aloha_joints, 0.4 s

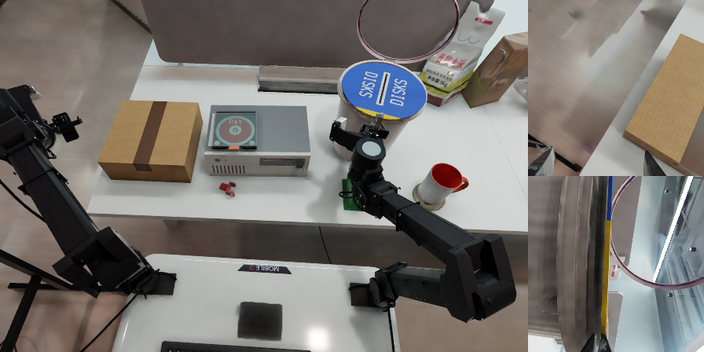R joints 25 69 35 34 41 -90, 380 -263 268, 95 -30 -2, 2 0 100, 0. L joints 45 67 80 -54 12 10, 255 511 306, 64 38 -67, 51 -86 0, 57. Camera -186 -9 864, 54 3 -84, 6 -100 1
[0.788, 1.163, 1.397, -0.951, 0.216, 0.171, 0.64, 0.430, 1.204, 0.618, 0.597, 0.722, -1.574, 0.00]

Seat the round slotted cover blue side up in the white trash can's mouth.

[0.788, 1.163, 1.397, -0.951, 0.216, 0.171, 0.64, 0.428, 1.212, 0.622, 0.616, 0.721, -1.575, 0.00]
